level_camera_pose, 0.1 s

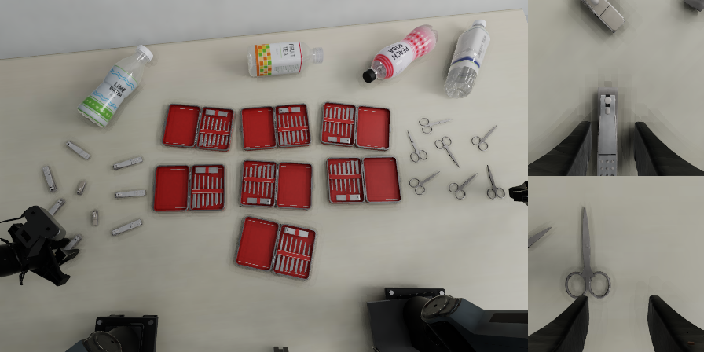R 568 650 125, -2 98 20, 99 0 10, 44. L -448 689 4, 17 98 14, 76 -4 -65, 30. Camera 702, -1 97 24, 100 1 0
R642663281498598520599500510044 L388672251517598514576496435030

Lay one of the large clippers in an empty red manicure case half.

R642663281498598520599500510043 L387673251516598514576497435006
